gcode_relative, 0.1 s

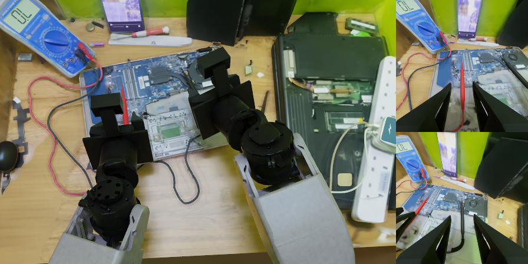R 565 -27 92, 74 35 -57, 43 -90 0, 45. L 523 124 55, 82 7 -57, 9 -100 1, 42. Camera 313 14 627, 30 -5 -95, -5 -100 3

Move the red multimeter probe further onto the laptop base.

T1 G91 G1 X0.0 Y0.0 Z0.0 A0.0 B0.0 C0.0 S46.3
T2 G91 G1 X-2.3 Y-0.5 Z10.6 A-0.1 B-0.1 C0.0 S45.7
